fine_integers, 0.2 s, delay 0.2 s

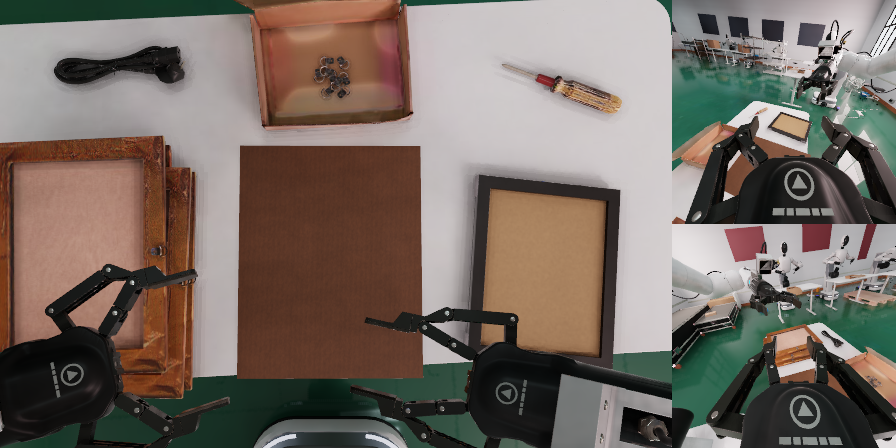R 367 -40 408, 20 96 -20, 97 -22 -11, 53. L 388 85 416, 27 -95 -16, -95 -29 12, 103. Camera 447 -6 856, 7 -1 -100, 0 -100 1
36654,-3981,40789,-15648,-11348,-11734,5273,38769,8546,41614,15884,-10539,12407,10320

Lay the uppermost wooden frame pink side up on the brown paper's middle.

37969,2211,34083,-17044,-9351,-9420,3104,41319,17537,34735,19577,-8595,11218,10320
